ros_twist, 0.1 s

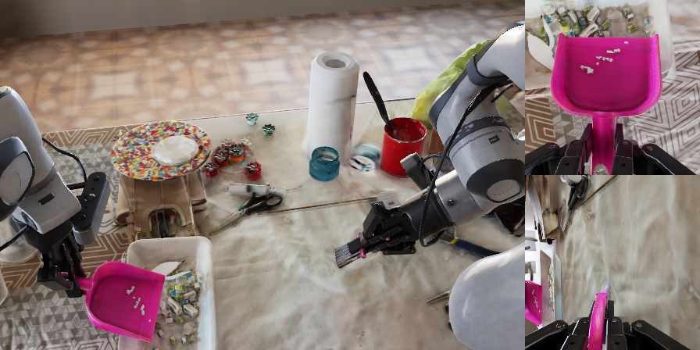R 436 -227 45, 15 77 -62, -4 -62 -78, 11. L 388 252 97, -5 -16 -99, -98 20 2, 27. Camera -349 82 887, 76 -13 -63, -17 -99 0

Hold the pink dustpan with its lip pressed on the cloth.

right_twist: {linear: {x: 0.000, y: 0.001, z: -0.015}, angular: {x: 0.00, y: 0.00, z: 0.00}}
right_gripper: {position: 0.000}
left_twist: {linear: {x: -0.007, y: -0.033, z: 0.045}, angular: {x: 0.46, y: -0.09, z: -0.01}}
left_gripper: {position: 0.000}
